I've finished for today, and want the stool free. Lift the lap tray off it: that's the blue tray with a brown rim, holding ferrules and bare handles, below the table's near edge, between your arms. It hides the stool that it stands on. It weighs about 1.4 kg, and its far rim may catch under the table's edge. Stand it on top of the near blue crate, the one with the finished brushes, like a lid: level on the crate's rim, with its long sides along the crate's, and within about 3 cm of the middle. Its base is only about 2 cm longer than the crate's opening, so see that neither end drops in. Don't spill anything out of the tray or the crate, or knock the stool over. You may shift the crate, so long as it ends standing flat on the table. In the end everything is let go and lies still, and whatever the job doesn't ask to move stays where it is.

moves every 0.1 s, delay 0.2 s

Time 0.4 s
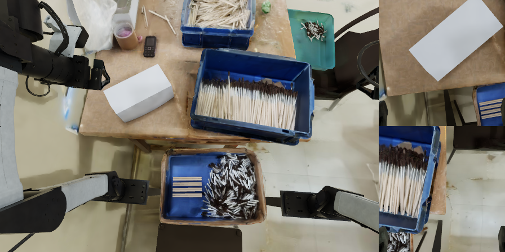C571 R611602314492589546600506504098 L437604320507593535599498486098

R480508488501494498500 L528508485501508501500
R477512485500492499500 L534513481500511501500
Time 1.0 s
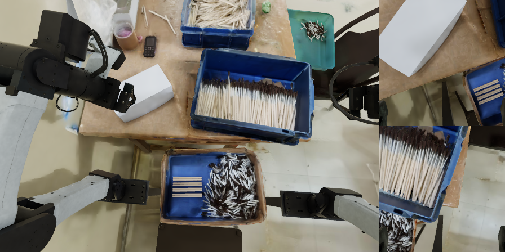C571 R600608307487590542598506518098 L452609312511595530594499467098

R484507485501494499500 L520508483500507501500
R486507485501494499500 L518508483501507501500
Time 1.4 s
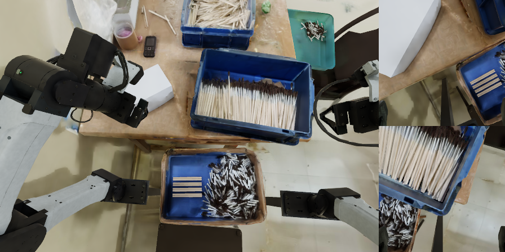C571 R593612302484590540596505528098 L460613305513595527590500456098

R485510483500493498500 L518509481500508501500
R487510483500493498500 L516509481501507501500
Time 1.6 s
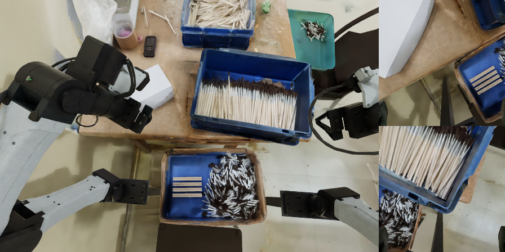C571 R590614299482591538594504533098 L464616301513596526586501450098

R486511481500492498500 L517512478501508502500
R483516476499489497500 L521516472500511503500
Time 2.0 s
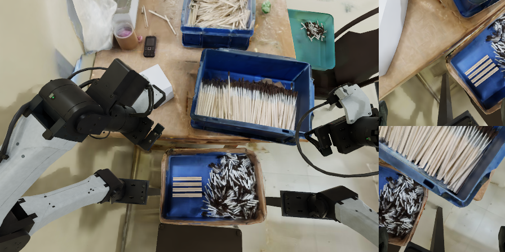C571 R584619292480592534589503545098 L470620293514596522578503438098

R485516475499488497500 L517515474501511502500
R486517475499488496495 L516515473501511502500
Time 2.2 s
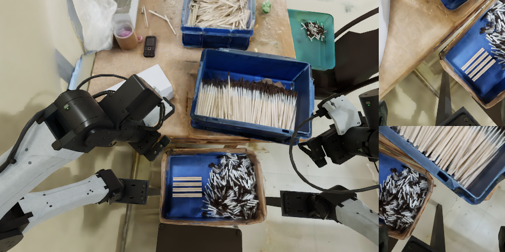C571 R580622288478592531585503553098 L474623287514597520572504431098

R485518474499487496495 L516516473502511502500
R489515479500489496500 L513515477502509502500
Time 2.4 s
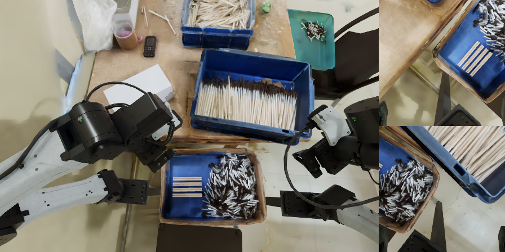C571 R577625283477593528579502561097 L477626282514597518566504425098

R489516479501488497495 L513516477502509502492
R488517478501487497495 L514517476502509502492
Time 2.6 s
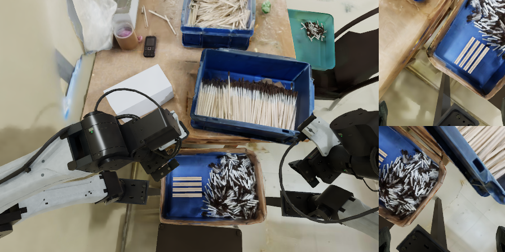C571 R573628278476594524573501569094 L479629277514598517559506419098

R490514482501489497500 L512516479502508502495
R490515482501489496495 L512518478502508502494
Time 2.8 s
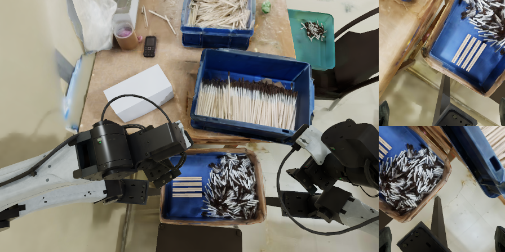C571 R571631274475594522567500574091 L481631273514598516554507416093

R489517481502487497495 L513520477502508502494
R491515484502489497500 L511516481502507502500
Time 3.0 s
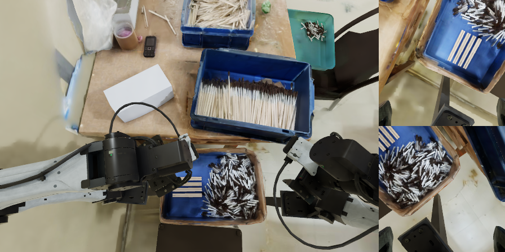C571 R569634270475595519559500580088 L483634268513598515547507412089

R491516482502489497493 L511519479502507502494
R488517482503488497494 L512520477503508502494
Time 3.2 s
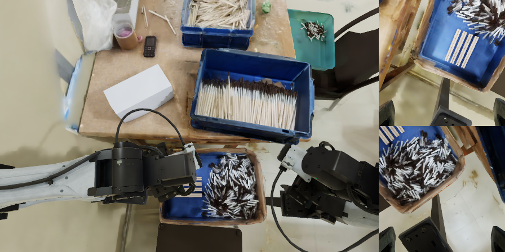C571 R567637266476596516551498586085 L485637264513598515541508409085

R490516484503489497500 L509518480503507501500
R490518483503489497493 L510520479502507501494
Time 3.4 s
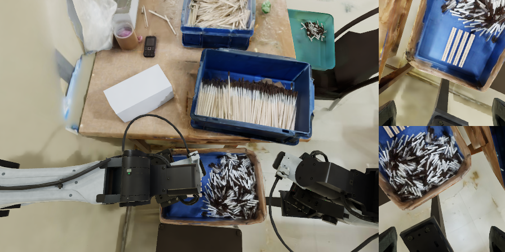C571 R565640263477596515545497589081 L486639260512598515537509407081

R489520483503488498493 L511522478502507501494
R490518484503489498500 L509520481503507501500
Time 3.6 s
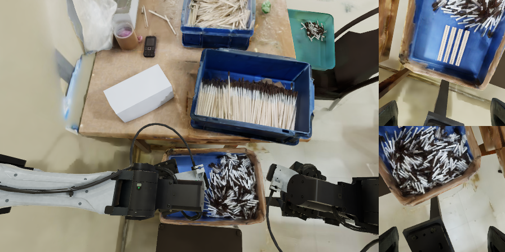C571 R563643259478597513536496593078 L488643256512598514530510405079

R489521483503489498493 L510524478503507501492
R487522481504489499493 L510525477503507500493
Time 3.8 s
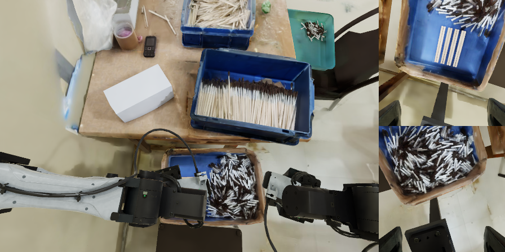C571 R562647256479597511528495596073 L489646252511598514525511404074

R488523481504488499500 L510526477503507501500
R487526481504489500494 L510529477503507501494
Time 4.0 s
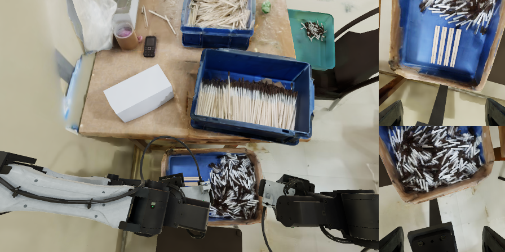C571 R560650253480597510521494598068 L490649248511598515520512403069

R486527481504490501494 L511530477503506500493
R485530478504488501500 L510533475503507499500
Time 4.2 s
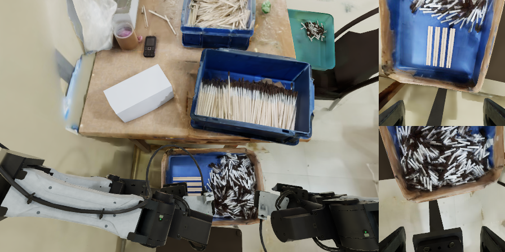C571 R559655249482598510512492599065 L491654244510598515514513402066

R487519486503493502500 L508523483502504499500
R487520488502494503500 L508524485502503499500
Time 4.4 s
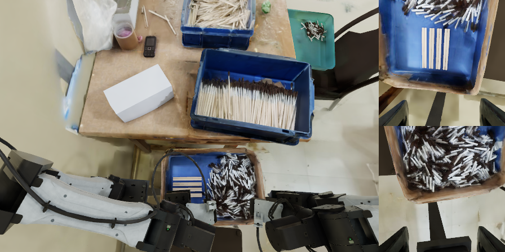C571 R558661245484598510504490599061 L493659240510598515509515402061

R487523486502494503500 L509527484502503498500
R489532482503491501500 L507536479502505499500
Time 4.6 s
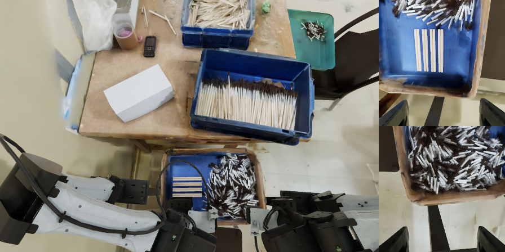C571 R557665242484598510498490599061 L493663236510598516506515401061

R491523486503494502500 L504528485502504500500
R488523488502495504495 L506528487502503499500
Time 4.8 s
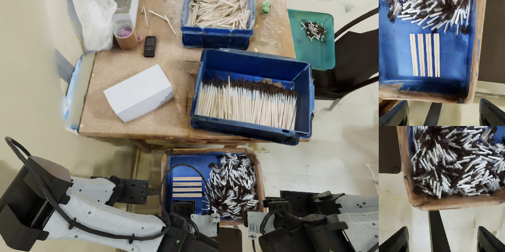C571 R556669240484598510493489599061 L495667233510598516503516401061

R487526487502495504495 L507530486501503498500
R490535485502494502500 L506538483502504499500
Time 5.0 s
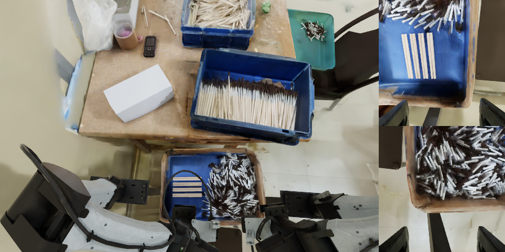C571 R555674237485598510488488599060 L495673231510598516500516401061

R492525489502496503500 L502530489502502500500
R490524490501497505500 L504530490502501499500
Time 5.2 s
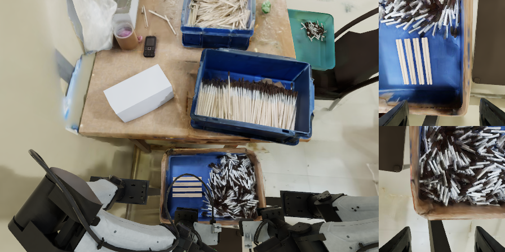C571 R554679235485598510485487598057 L496677228510598516497516401061

R488525490501497505500 L505530492501501498500
R492530491502497503500 L503534492
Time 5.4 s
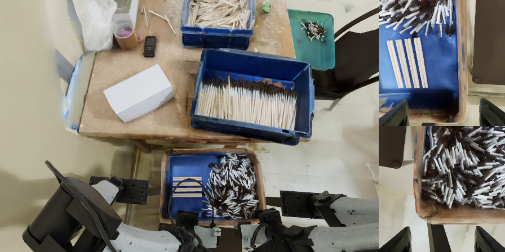C571 R554684233486598510481487597057 L496683226510598516495517402061

R493527492501497503500 L501532493502501499500
R491515494500498505500 L501519496
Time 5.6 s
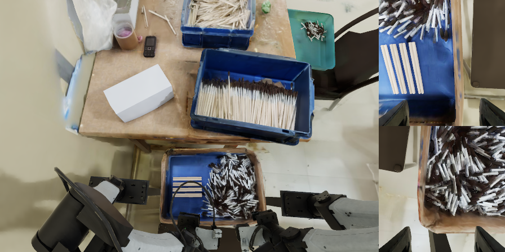C571 R554689232486598511479486597057 L497688224510598516494517402061

R491511495500499505500 L502516497
R494511497501499504500 L501514500
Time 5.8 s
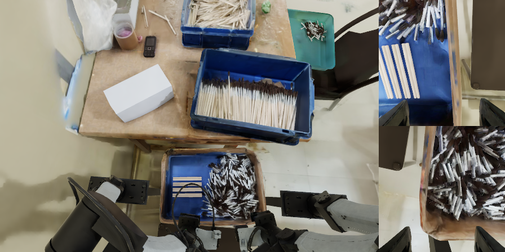C571 R554694231486598511477486596057 L497692223510598516493517402061

R498513499 L499517501502500500500
R500512501 L497516502
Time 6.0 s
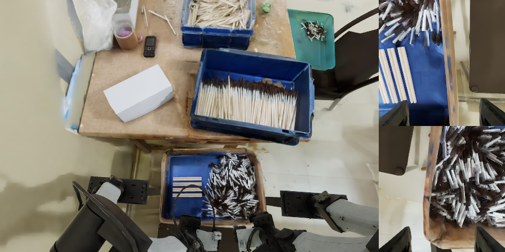C571 R552695229483598509477487596057 L498694222512598516493516402061

R499509501 L497514502
R498508501 L497512501
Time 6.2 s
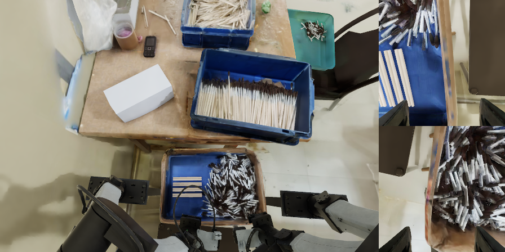C571 R552698229483598509476487596057 L498697221512598516493516402061

R499509501502500501500 L496512502
R500509502 L496512502
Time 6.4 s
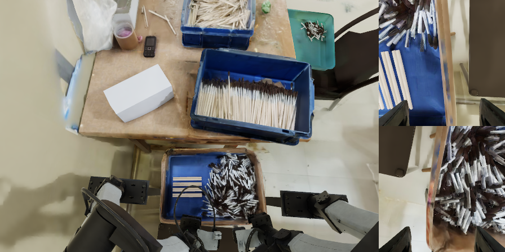C571 R552699228483598509476487596057 L498698221512598515493516402061

R501507502 L496510502
R501504502 L496507503
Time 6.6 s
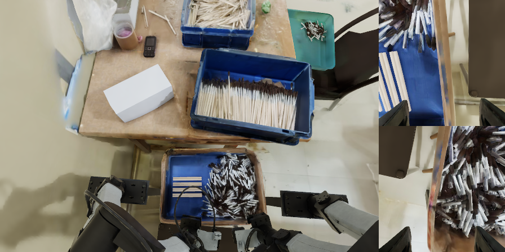C571 R552701228482598509476487596057 L499700221512598515493516402061

R501502503 L496505503
R502501504503500500500 L496504504
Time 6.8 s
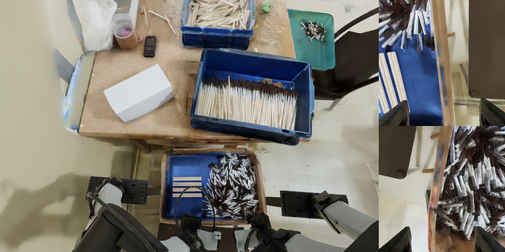C571 R552702228482598509476487596057 L498701221512598515493516402061

R503501505503500499500 L496504504503500501500
R503501505503500499500 L495504504503500501500
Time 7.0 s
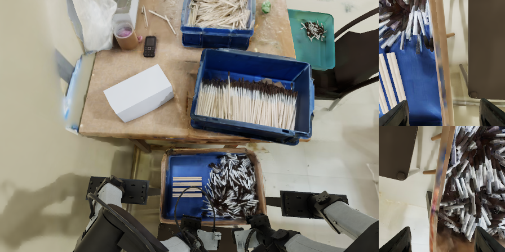C571 R551702227481598508476487596057 L499701220512598515492516402061

R504501505504500499500 L495504505503500501500
R504501506504500499500 L495504505503500501500
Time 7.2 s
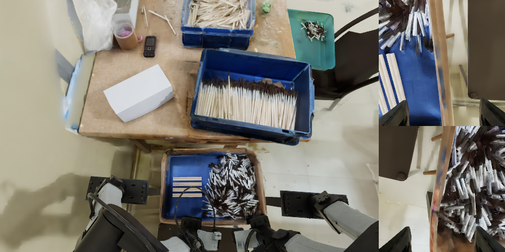C571 R551702227481598508476487596057 L499701220513598515492516402061

R504501506504500499500 L494504505503500501500
R503501506503500499500 L494504506504500502500
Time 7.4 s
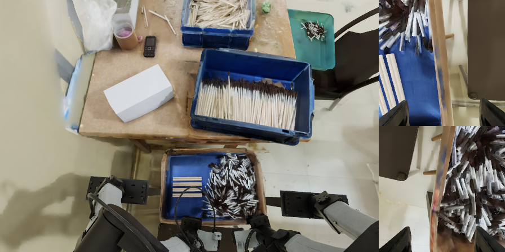C571 R551702227481598508475487596057 L499701220513598515492516402061

R503501506503500499500 L494504506504500502500
R503501506503500499500 L493504506504500502500
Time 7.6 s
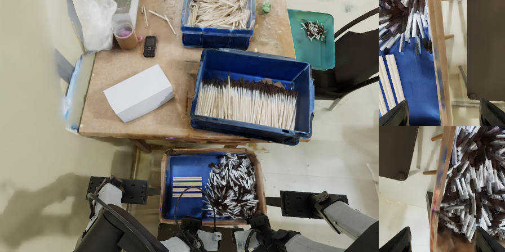C571 R551702227481598508475487596057 L499701220513598515492516402061

R504501506503500499500 L493503506504500502500
R504501506503500499500 L493503506504500502500
R503501505503500499500 L493503506504500502500
R502500505503501499500 L494503506503500502500
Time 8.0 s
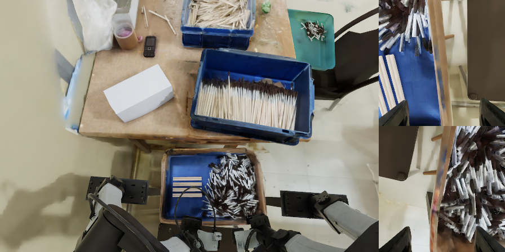C571 R551702227481598508475487596057 L499701220513598515492516402061

R502500505503501499500 L493503506503500502500
R502500505503500499500 L494503505503500502500
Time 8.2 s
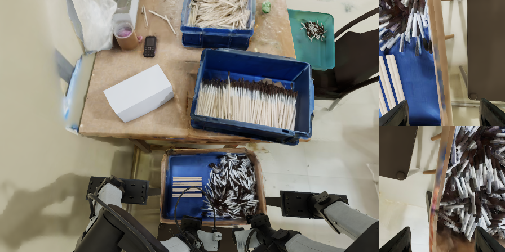C571 R551702227481598508475487596057 L499701220513598515492516402061

R502500504 L494503505503500502500
R502500504 L494503505503500502500
R502500504503500499500 L494503505503500502500
R502500504503500499500 L495503505503500502500
R502500504 L496503504
R502500504 L496502504
R501500504 L496502503
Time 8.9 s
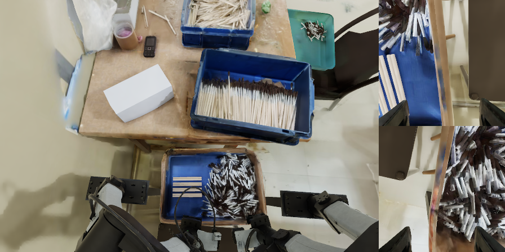C571 R551702228481598509475487596057 L499701220513598516492517402061

R501500503 L497501503
R501500502 L497501503
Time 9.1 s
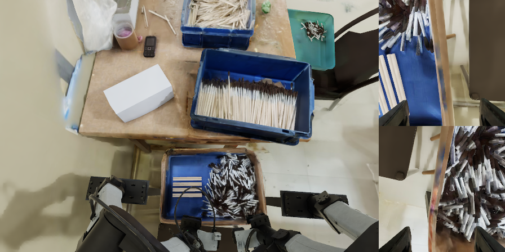C571 R551702228481598509475486596057 L499702221513598516492517402061

L497501503
L497501503
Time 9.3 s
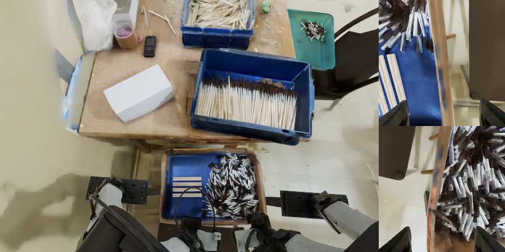C571 R551702228481598510475486596057 L499702221513598516492517402061

R501514504 L497515506
R500526506 L497527508
R499524505 L498525506
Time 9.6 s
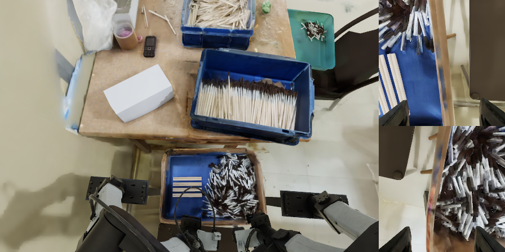C571 R552702229482598510475485596057 L498702221513598517492518402061

R494521501498500503500 L502523505
R489517499497500505500 L506519502498500496500
